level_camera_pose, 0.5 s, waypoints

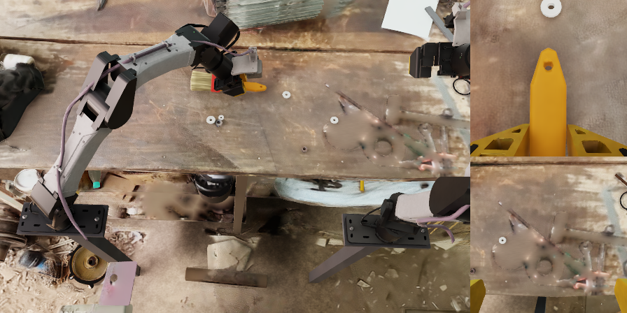R 441 699 514, 0 88 48, 100 0 0, 94. L 39 968 640, 57 82 0, -4 3 -100, 24. Camera 1011, 2 92 40, 100 -2 0
R610675379500588548600500500094 L510742410557582500496503400024

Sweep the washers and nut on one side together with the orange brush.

L508753409567574497496499400000
